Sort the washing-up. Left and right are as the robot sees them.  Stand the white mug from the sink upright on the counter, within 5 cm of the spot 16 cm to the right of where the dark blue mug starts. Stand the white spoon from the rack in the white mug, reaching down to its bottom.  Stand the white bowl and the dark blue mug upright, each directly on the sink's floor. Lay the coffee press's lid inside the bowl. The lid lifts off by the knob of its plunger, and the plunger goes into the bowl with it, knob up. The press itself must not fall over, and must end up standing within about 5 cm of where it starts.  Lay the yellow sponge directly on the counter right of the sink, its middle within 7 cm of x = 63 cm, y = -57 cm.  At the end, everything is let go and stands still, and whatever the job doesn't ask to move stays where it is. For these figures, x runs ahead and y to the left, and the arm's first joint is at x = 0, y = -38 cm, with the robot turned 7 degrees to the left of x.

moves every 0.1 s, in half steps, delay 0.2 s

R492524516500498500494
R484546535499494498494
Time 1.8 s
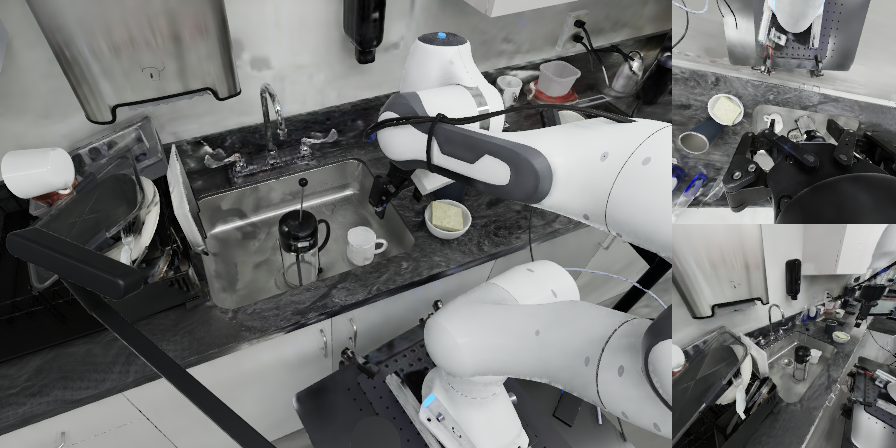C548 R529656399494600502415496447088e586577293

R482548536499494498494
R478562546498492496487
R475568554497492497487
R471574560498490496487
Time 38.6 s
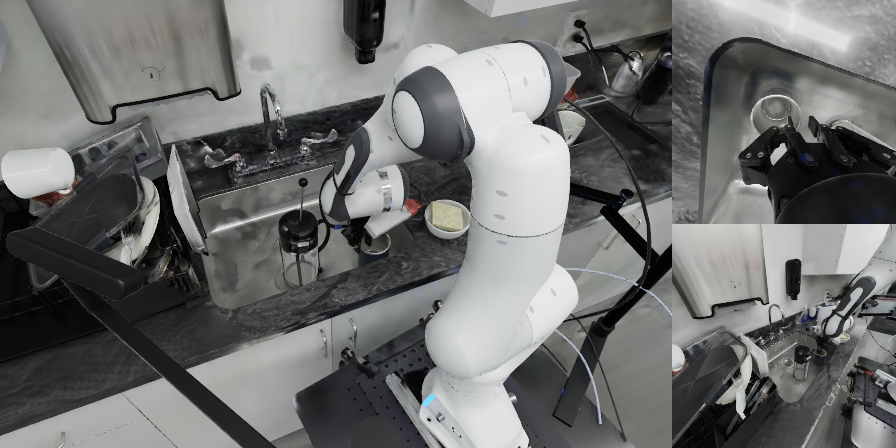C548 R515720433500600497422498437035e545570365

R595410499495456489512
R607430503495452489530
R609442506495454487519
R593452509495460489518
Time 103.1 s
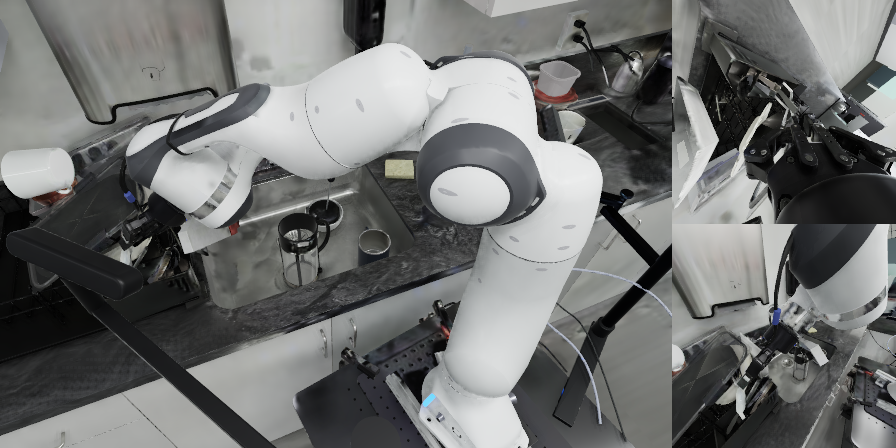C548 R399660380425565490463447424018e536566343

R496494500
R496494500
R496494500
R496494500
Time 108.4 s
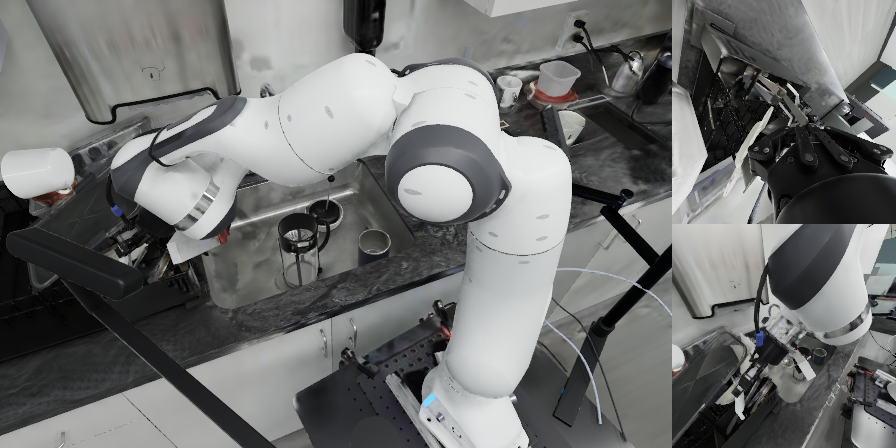C548 R392665380426566491463448423004e529569346

R502344499496502506497
R502356499497504508496
R506344498497502508496
R510334498
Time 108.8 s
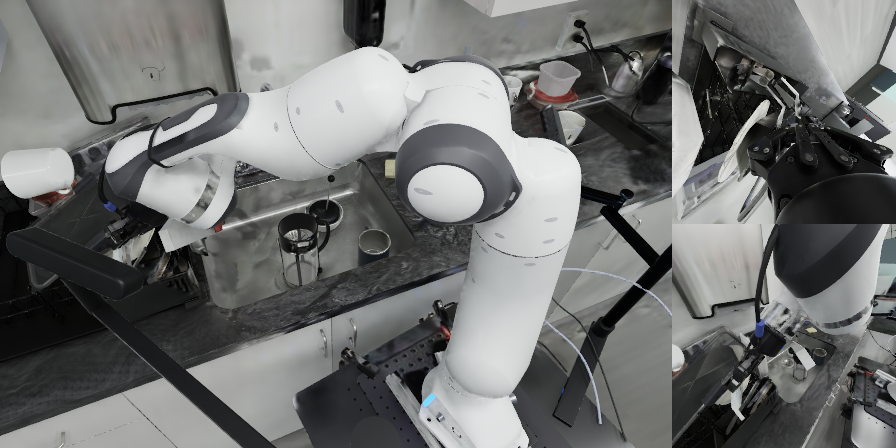C548 R391654380426567491463448423004e532568344

R516334496
R522342495
R528396499
R533450506500502494497
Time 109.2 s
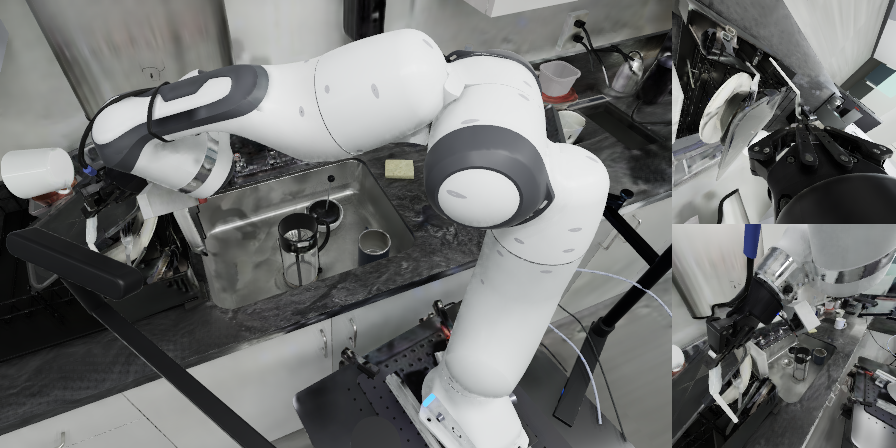C548 R388630379423563490466445424004e538565341

R532490508501502491497
R531510511501502491497
R530512509501502491497
R530512509501502491497
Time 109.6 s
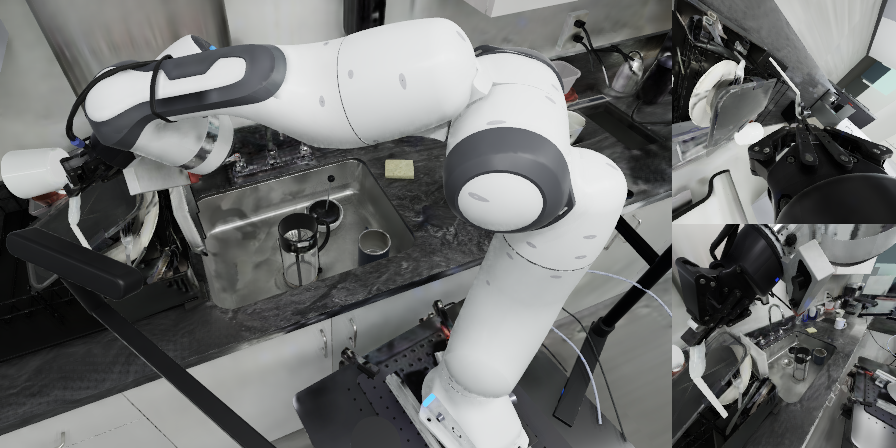C548 R388623379422562489466445424004e541564340

R529510507501500491497
R525504503502500495497
R519498499
R513494495
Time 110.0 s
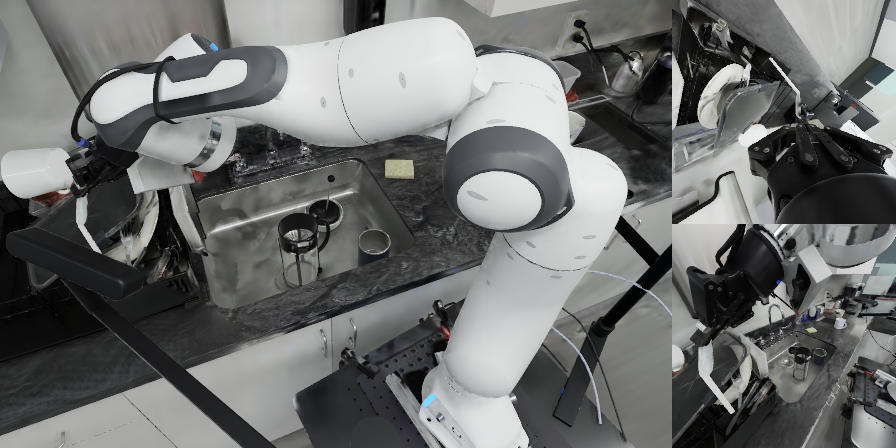C548 R390625380425565489464446424004e542564340

R508494494
R503498497
hold
R496502500
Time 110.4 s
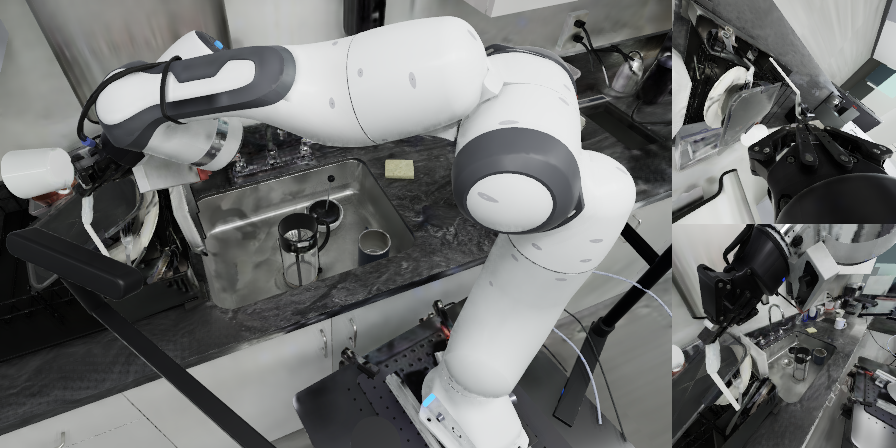C548 R393624380425565490464446424004e544564339

R494502500
R494500500
R494500500
R494500500
R494500500
R494500500
R494500500
R494500500
R494500500
R494500500
R494500500
R509480511500506500497
R524458522503514501497
R547448539504524500497
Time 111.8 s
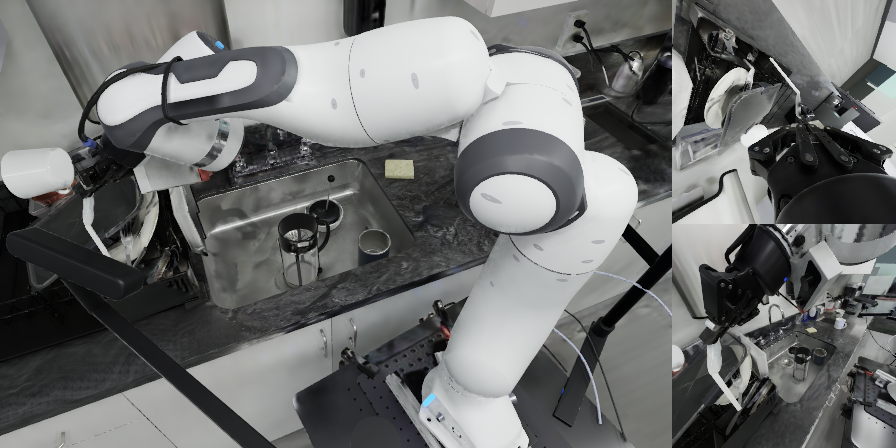C548 R393624380425565490464447424004e544563338

R572444552507530501497
R590448555508534503497
R584468541507528501497
R592478539509530501497
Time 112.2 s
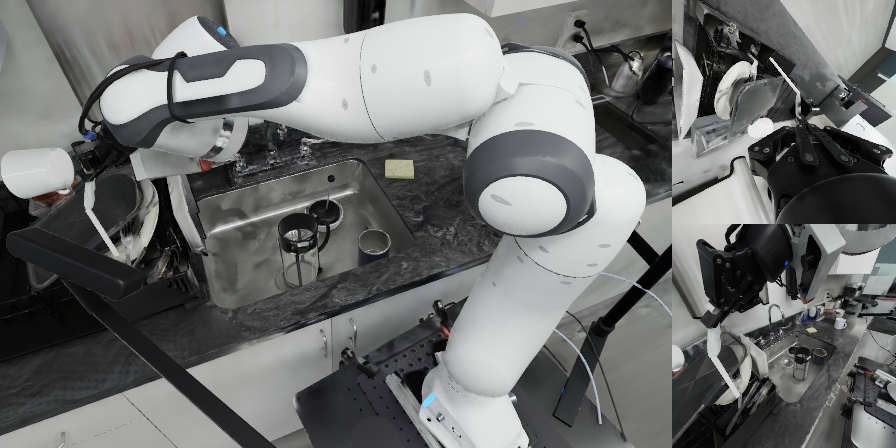C548 R396616386424565500456448427004e548563336

R596484542509532501497
R603484550509536501497
R586488535506528500497
R591488536508530499497
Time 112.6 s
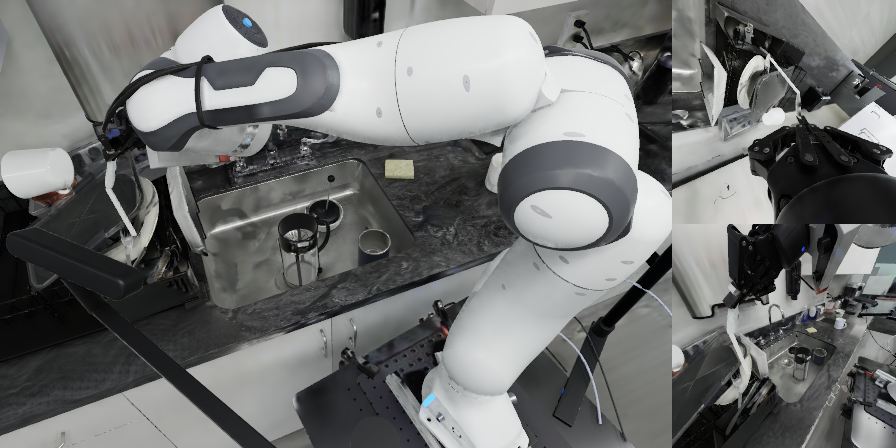C548 R406613393425564513446450433004e555562332

R594488539508532499497
R603488548511536500497
R587492537509528501497
R593494537508528499497
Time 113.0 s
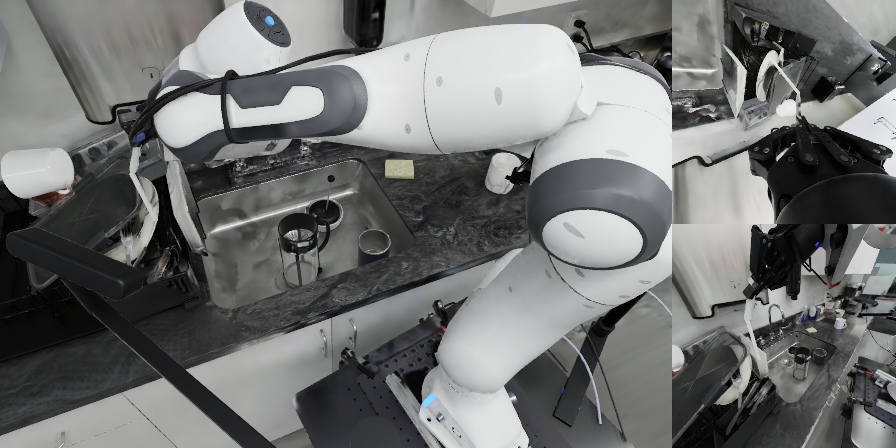C548 R415611399428565524436452440004e560562326

R596494538510530498497
R606494547510534498497
R593496537510528498497
R597498535510530498497
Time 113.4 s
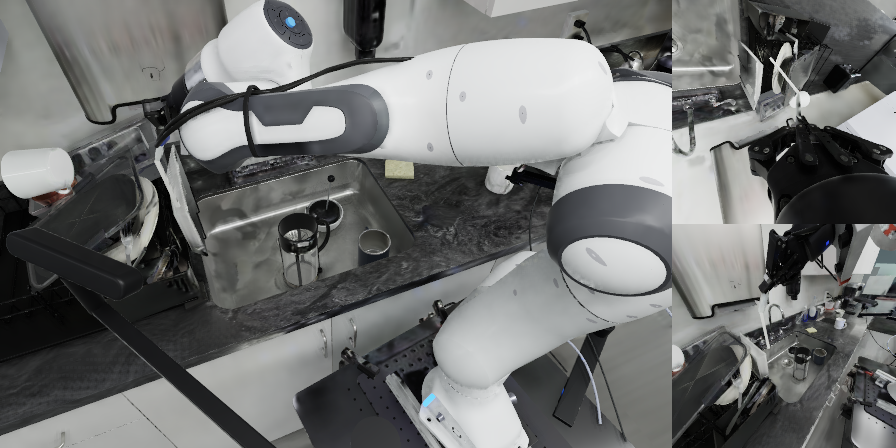C548 R425609406432565535429454447004e564563320

R600500536509530496497
R609500543509534496497
R595502534507528497497
R598504533507528497497
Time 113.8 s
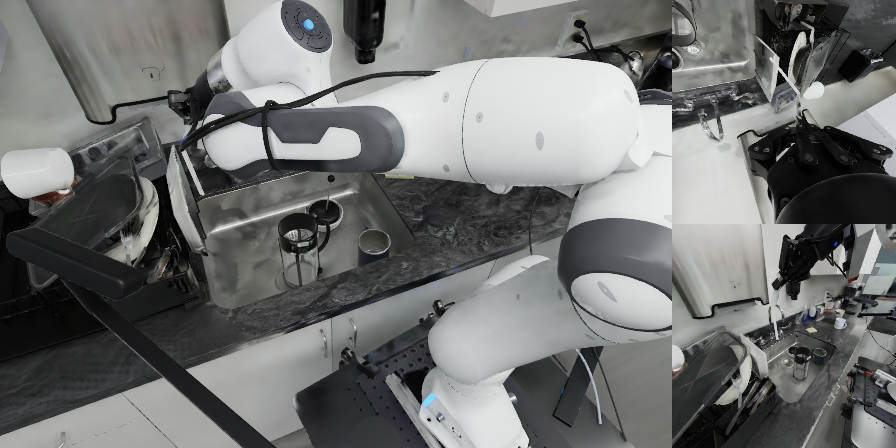C548 R436609412438564545422456456004e566564313

R601506534507528495497
R611508538508530494497
R597506529507526495497
R600510527506526493497
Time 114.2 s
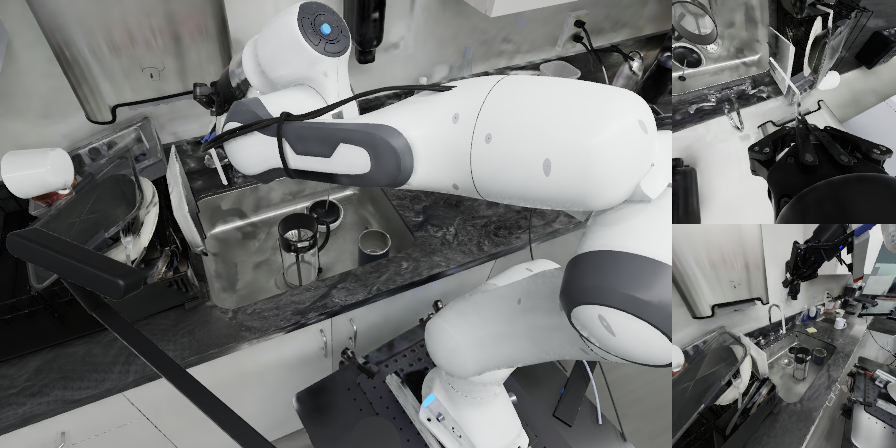C548 R447609418445564554416458465004e566566307

R603510528505528491497
R612512534505530491497
R598510526506526493497
R600512526504526494497
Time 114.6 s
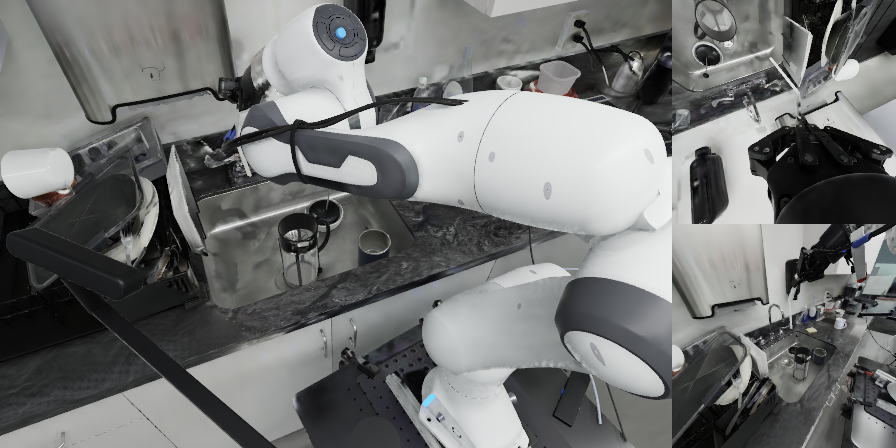C548 R457610424453564561412461474004e566568301

R604514526503528492497
R613516531503530492497
R596512523505526491497
R599512524505526491497
